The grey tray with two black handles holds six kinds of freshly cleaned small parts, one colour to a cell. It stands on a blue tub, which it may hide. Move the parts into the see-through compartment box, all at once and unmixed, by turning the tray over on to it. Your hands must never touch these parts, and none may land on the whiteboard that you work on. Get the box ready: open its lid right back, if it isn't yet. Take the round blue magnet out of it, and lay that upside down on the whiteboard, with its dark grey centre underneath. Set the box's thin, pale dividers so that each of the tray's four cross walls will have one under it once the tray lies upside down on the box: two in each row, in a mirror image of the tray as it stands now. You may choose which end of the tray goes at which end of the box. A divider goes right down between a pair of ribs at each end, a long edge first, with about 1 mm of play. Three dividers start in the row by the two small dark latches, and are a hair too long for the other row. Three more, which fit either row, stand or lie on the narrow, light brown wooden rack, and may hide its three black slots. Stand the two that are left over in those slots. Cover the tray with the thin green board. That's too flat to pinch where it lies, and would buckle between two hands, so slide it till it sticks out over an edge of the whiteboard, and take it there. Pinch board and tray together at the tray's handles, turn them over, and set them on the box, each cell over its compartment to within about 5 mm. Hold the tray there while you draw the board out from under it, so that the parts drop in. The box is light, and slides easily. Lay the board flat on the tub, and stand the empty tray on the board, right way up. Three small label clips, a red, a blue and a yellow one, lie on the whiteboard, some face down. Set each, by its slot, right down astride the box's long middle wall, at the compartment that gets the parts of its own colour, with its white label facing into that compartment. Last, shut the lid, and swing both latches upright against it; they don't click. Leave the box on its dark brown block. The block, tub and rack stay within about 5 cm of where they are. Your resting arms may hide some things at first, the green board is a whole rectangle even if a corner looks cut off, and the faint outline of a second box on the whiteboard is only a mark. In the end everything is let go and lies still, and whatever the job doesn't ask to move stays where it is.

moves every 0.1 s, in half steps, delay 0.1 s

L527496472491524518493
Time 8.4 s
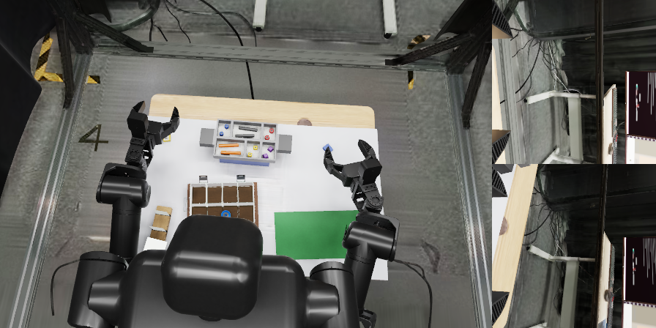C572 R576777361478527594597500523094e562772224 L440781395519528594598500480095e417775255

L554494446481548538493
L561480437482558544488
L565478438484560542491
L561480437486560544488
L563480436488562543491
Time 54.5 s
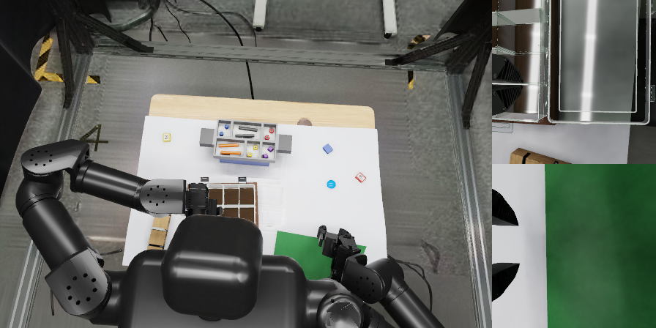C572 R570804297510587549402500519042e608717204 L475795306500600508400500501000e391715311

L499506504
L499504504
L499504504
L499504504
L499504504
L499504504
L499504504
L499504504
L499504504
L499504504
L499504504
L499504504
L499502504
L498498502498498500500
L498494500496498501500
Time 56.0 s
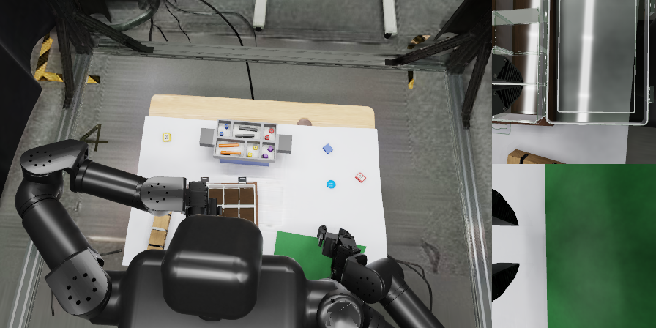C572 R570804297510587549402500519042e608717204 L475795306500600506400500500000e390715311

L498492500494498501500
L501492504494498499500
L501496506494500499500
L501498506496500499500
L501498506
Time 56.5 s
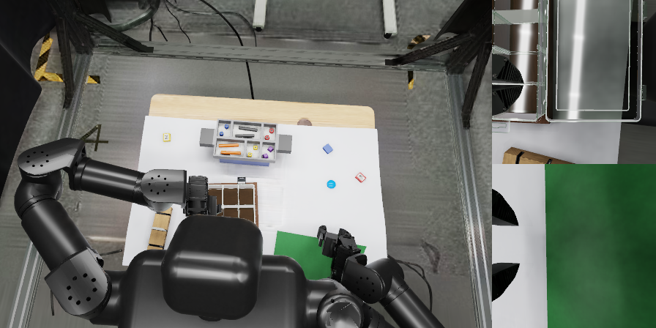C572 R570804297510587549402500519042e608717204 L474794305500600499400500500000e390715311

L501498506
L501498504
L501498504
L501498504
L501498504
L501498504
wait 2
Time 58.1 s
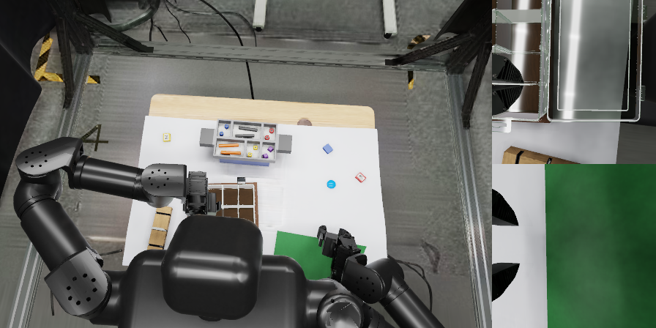C572 R570804297510587549402500519042e608717204 L474794305500600495400500499000e390714311

L500504502494500499500
L500506498
L500508500496500501500
L500508500
L500506500
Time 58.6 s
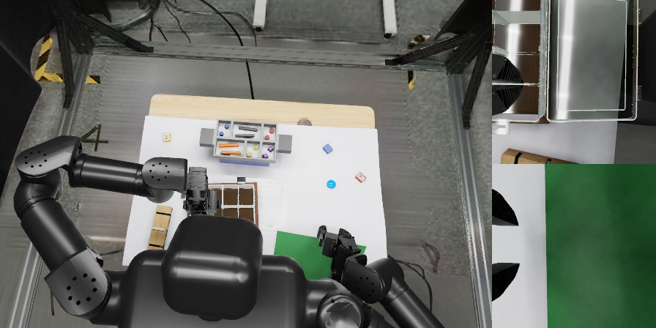C572 R570804297510587549402500519042e608717204 L474794305500600491400500499000e390714311

L498506498
L498504498
L500504498
L500504498
L498504498
L498504498
L500504498
L500504498
L498504498
L498504498
L500504498
L498500500
L496496501502500500500
L496496501
hold
L499500496
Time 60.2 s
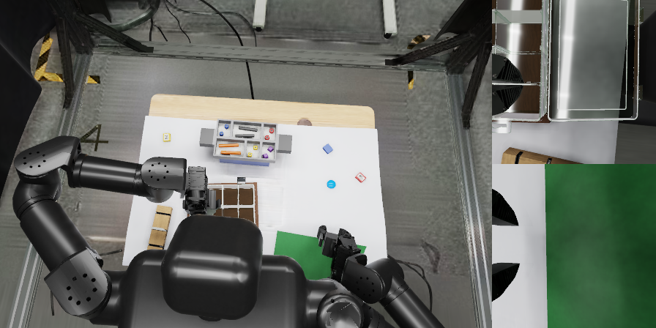C572 R570804297510587549402500519042e608717204 L474794306501600492400501499000e389714311

L499500496
L499502496
L499502494
L499502494
L499502494
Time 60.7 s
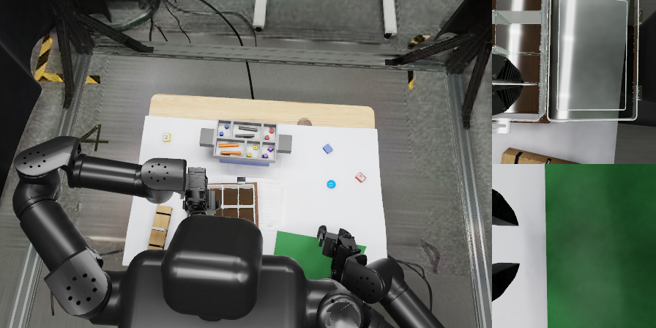C572 R570804297510587549402500519042e608717204 L474794305501600492400501499000e389714311

L499502496
L499502496
L499502496
L499502496
L499502496
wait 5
L500502498
L500504498
L500504498
L500504500
L500506500
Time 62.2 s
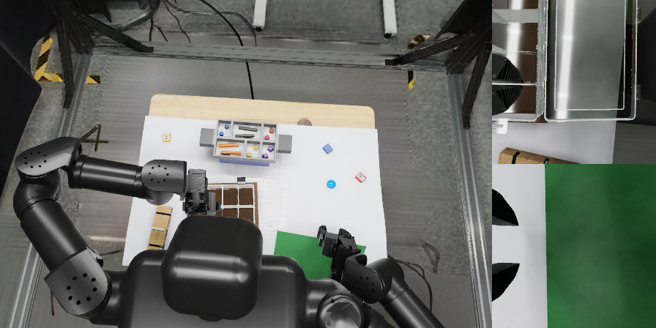C572 R570804297510587549402500519042e608717204 L474795305500600492400500499000e389715311

L500506500
L500506500
hold
hold
hold
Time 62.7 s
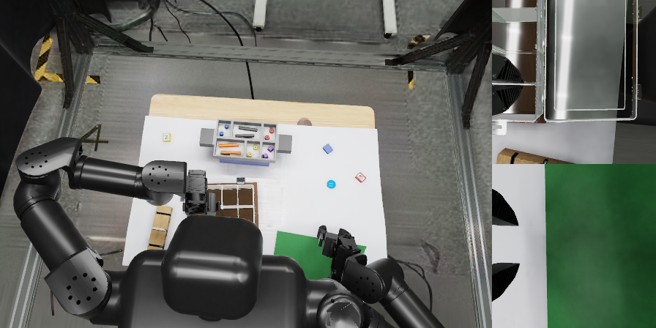C572 R570804297510587549402500519042e608717204 L474796304500600492400500499000e390715311

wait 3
L500504502494498501500
L500510502488498500500
L499514504490498500500
L499516504492498500500
R511498455517520513500 L500520502494500499500
R524496409534540526500 L500524502496500499500
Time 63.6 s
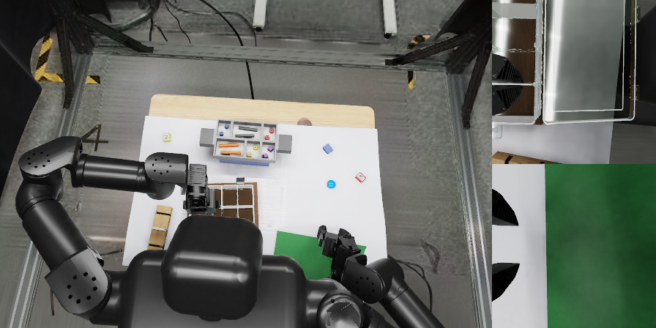C572 R571804296509585552402498521042e604715200 L474799305500599484400500498000e390716311

R531500371534548536500 L500522502
R531500369532542538500 L500518500
R536506366531536541500 L500512500
R536506368533530544500 L500510500
R538506374533522550495e503460505 L500504500498500500514
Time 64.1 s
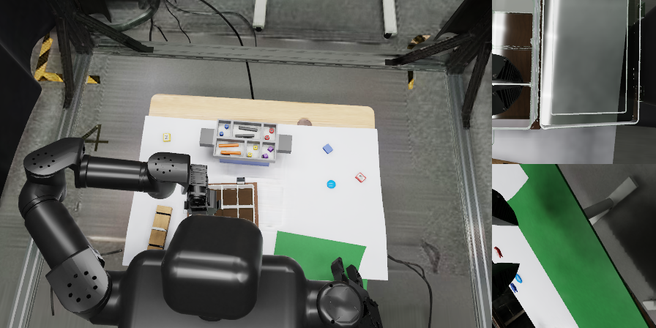C572 R577801269504564577423453543042e566697169 L474803305501598483400501498000e391718311

R537508380531516553495e550482514 L500502500498500500514
R531514394529508553495 L498468502498500500511
R530518408530508555500 L499434504498500500505
R533530440534508554500 L502444540485500499500
R531542463535510554500 L502474569471500498500
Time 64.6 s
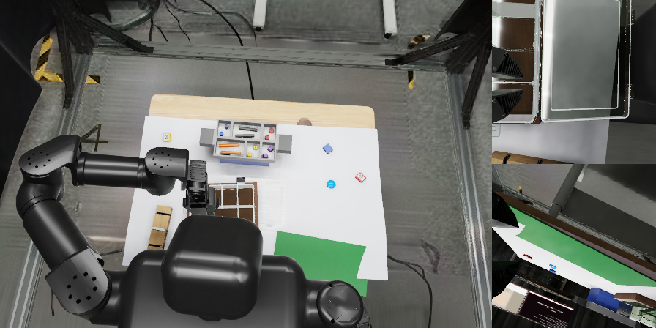C572 R585801244488533594464411527037e572700172 L474797305500597477400500499013e391716312

R528552496534512546500 L498494588469496500500
R524560518530514537500 L498500580472498502500
R515548525523512524500 L499504557478498500500
R509536525517508513500 L500504539486496501500
R505518513509504506500 L498502519494498501500
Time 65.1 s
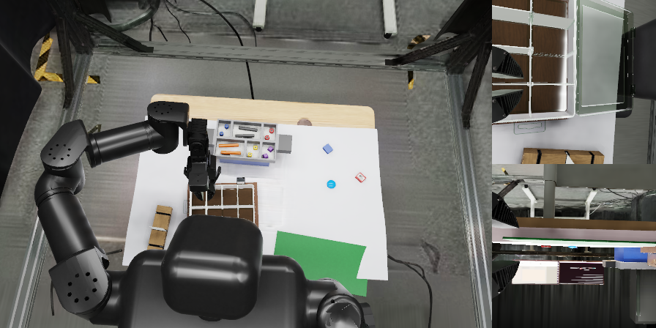C572 R590812244492503600498400503037e578727179 L474795320501589454400500499013e401717317

R501508506 L500500508
hold
hold
hold
R498500521 L500516502
R497500544 L500536502
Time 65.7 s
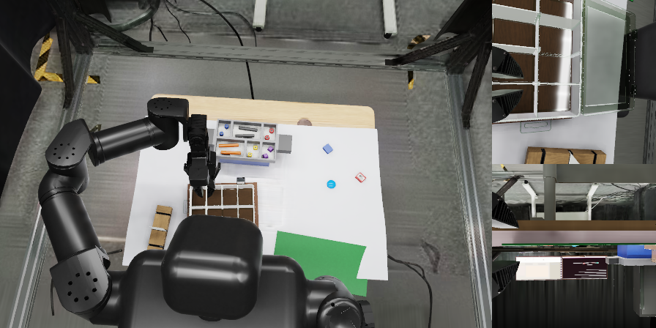C572 R591813246493500600500400500037e578731181 L474795322501588453400500499013e403718317

R498496549 L500540500
R499496545 L498536498
R501498526500500498463 L498520500500500500487
R502496510500500498463 L500508500500500500487
R502498502500500498473 L500500500500500500492
